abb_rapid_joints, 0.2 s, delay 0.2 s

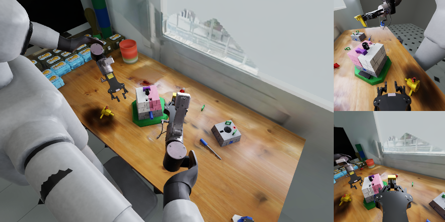R joints 22 82 -61 -124 70 -20 -4, 415 -149 204, 76 64 -13, 62 -77 -15, 12. L joints -79 63 111 -91 -46 -11 -55, 341 156 60, -14 -76 -64, -98 18 1, 29. Camera 49 -447 735, 45 43 -78, 69 -73 0
T_ROB_R: MoveAbsJ [22.4,82.4,-61.4,-124.4,69.7,-20.3,-4.0], vmax, fine, tool0;
T_ROB_R: g_MoveTo 11.8;
T_ROB_L: MoveAbsJ [-78.6,62.9,111.0,-90.6,-46.1,-11.1,-55.4], vmax, fine, tool0;
T_ROB_L: g_MoveTo 28.8;

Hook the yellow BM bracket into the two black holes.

T_ROB_R: MoveAbsJ [15.9,72.7,-56.6,-122.3,57.1,-22.1,-1.4], vmax, fine, tool0;
T_ROB_R: g_MoveTo 0.0;
T_ROB_L: g_MoveTo 29.0;
